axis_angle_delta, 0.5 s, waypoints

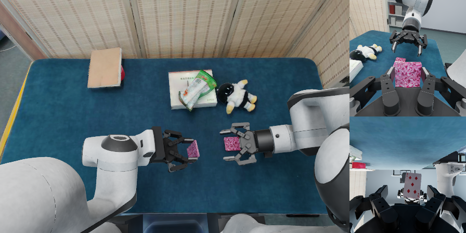R 300 -193 146, 1 96 -29, -100 1 0, 81. L 285 -75 174, 6 -90 -43, -99 -11 9, 53. Camera 131 -23 871, 37 -1 -93, -6 -100 -2

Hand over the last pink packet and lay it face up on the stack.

right position: -0.7 3.3 0.7; rotation: 1.00 -0.01 -0.01 14.3; gripper: 8.1
left position: 0.6 -1.1 1.7; rotation: -0.95 -0.25 -0.19 21.1; gripper: 3.8
